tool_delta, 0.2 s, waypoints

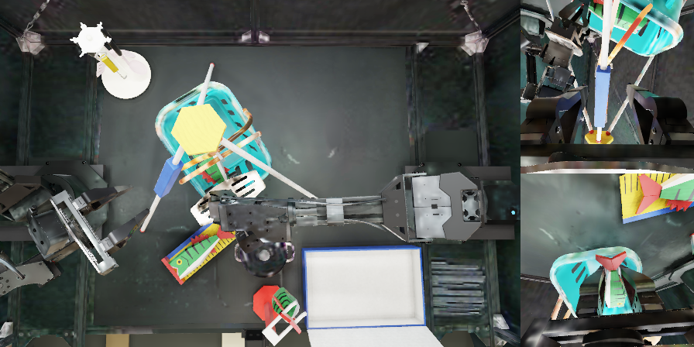R -66 759 38, -12 96 27, -86 4 -51, 19. L -210 603 2, 77 32 56, -61 10 79, 44. Camera 888, 1 100 9, 100 -1 0

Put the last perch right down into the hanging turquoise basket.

R494485514502499498487 L500500500500500500501
